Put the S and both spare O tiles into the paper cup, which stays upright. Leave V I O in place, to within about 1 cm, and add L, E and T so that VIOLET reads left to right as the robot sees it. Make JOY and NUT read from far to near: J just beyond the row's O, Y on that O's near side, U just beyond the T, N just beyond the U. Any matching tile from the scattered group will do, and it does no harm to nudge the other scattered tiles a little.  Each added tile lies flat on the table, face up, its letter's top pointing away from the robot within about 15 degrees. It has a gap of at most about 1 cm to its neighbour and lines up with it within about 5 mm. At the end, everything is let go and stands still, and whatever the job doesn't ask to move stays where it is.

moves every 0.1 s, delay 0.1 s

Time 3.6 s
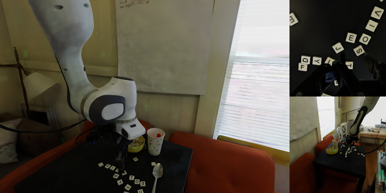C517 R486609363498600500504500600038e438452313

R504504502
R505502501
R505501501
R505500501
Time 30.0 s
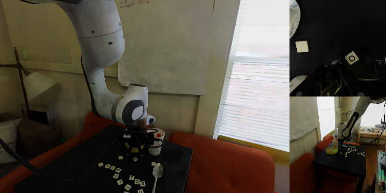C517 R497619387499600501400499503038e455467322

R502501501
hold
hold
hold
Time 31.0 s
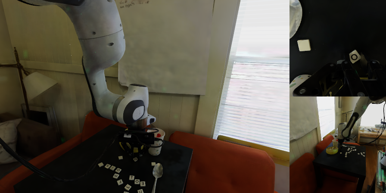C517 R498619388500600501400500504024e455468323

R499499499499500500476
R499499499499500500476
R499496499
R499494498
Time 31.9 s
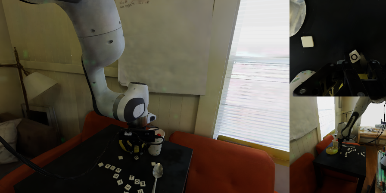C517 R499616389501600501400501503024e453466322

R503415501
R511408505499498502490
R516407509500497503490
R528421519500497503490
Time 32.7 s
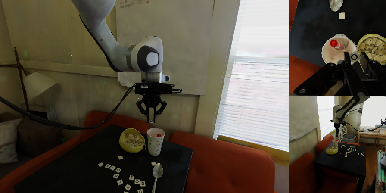C517 R516574399505600499400505505024e444457316

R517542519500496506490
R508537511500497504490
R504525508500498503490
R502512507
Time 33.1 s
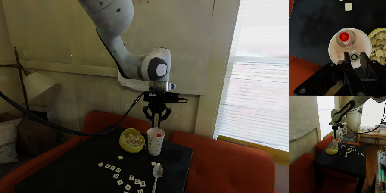C517 R521586403500600499400500504024e453465321

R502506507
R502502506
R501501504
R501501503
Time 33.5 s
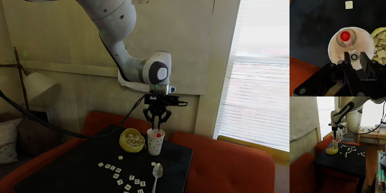C517 R521587405500600499400500504024e454467322

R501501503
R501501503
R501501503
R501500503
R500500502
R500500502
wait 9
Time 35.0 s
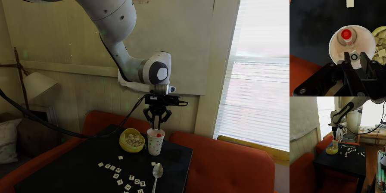C517 R521587405500600499400500503024e455467322

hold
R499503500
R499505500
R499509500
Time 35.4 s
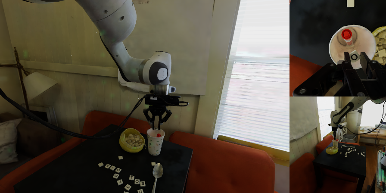C517 R521587405500600499400500502024e455468322

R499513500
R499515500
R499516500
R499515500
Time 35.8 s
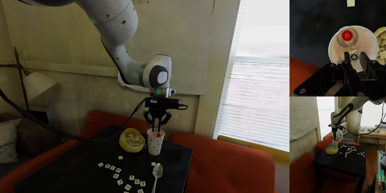C517 R521592405499600500400499503024e456469323

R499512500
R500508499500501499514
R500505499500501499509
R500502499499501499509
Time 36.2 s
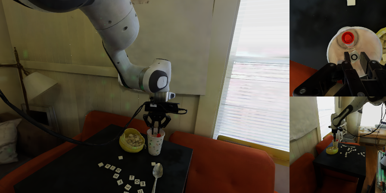C517 R521595406499600500400499503028e457471324

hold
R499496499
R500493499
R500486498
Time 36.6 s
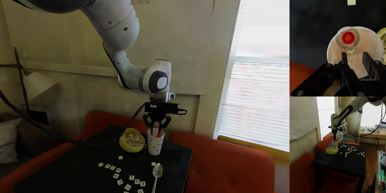C517 R521595406499600500400499503033e457471324

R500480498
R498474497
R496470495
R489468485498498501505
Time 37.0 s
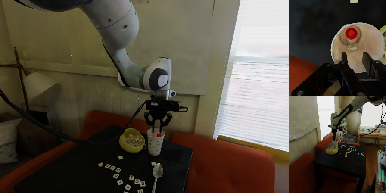C517 R523592407501600502400501503033e456470323

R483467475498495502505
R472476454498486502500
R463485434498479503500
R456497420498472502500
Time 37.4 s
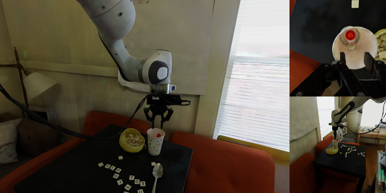C517 R522585402501600501400501494038e453465320

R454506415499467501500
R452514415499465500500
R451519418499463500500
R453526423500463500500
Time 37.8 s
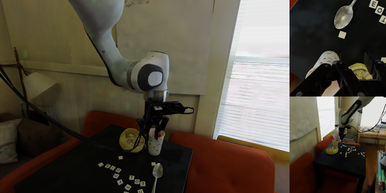C517 R514589380500600500408499461038e447456310

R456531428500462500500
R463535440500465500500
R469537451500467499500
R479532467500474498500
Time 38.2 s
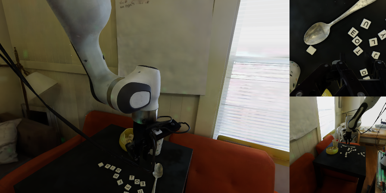C517 R504601360498600500429499430038e445453304

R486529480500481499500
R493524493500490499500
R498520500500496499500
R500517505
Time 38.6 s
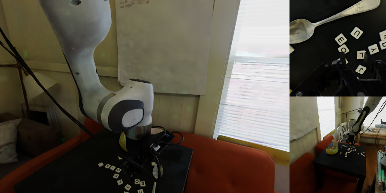C517 R500609354499600500443499418038e448455303

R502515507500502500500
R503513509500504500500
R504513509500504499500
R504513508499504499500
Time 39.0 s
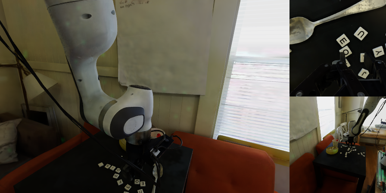C517 R500614356499600500444500417038e452458305

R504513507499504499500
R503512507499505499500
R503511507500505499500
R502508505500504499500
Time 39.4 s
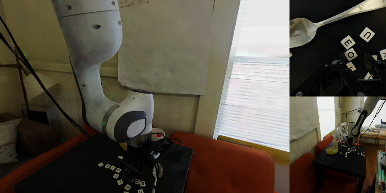C517 R501618357499600500442500419038e455460307

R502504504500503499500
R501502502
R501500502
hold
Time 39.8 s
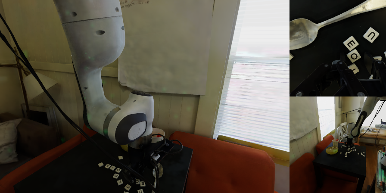C517 R501619358499600500441500419038e456462308

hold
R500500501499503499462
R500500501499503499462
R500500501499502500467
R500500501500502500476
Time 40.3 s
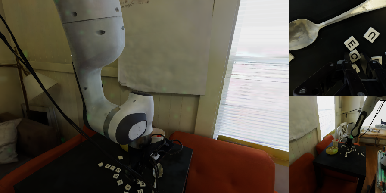C517 R501619358500600500441500419024e456462308

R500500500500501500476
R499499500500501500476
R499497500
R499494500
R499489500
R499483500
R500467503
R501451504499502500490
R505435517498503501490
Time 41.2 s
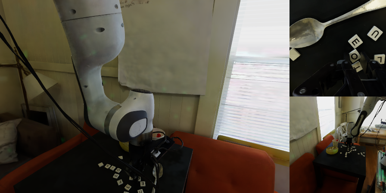C517 R503616360501600502440502420024e454460307

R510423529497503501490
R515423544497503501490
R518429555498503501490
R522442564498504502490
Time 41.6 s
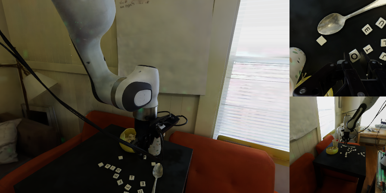C517 R509593373503600501438502422024e446455307

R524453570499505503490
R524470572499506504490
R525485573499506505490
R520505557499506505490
